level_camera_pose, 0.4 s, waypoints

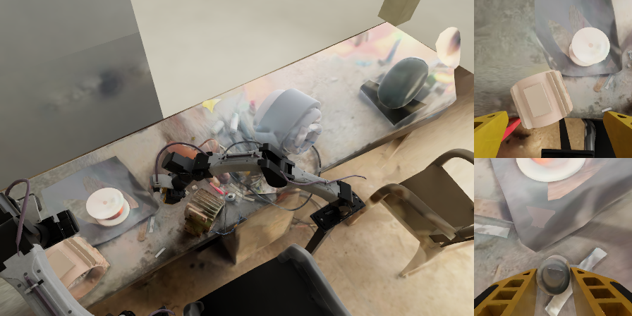R -258 1006 517, -64 75 -17, -25 0 97, 30. L -465 724 263, -26 88 39, 84 1 54, 94. Camera 1037, 1 82 57, 100 -2 0
R436751379436575483475500597030 L384681316474588539584501554094

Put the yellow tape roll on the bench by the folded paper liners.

R434753378435574481473501596025
